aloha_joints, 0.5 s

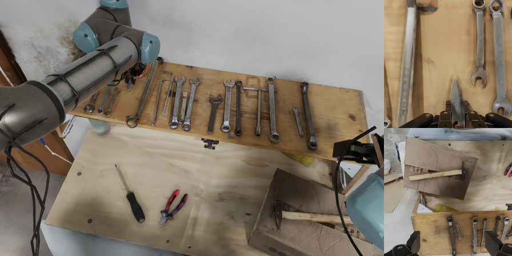R joints 45 -126 111 -94 -71 -41, 371 -364 554, 45 2 -89, 1 100 2, 87. L joints 77 -55 71 -106 -90 -15, 730 271 293, 0 0 -100, -3 100 0, 17. Camera -7 -104 1085, 58 12 -80, 21 -98 0
[1.342, -0.965, 1.241, -1.848, -1.570, -0.261, 0.20, 0.791, -2.199, 1.942, -1.644, -1.241, -0.710, 1.00]

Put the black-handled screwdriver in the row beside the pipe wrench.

[1.342, -0.968, 1.236, -1.842, -1.570, -0.261, 0.31, 0.791, -2.199, 1.942, -1.644, -1.241, -0.710, 1.00]
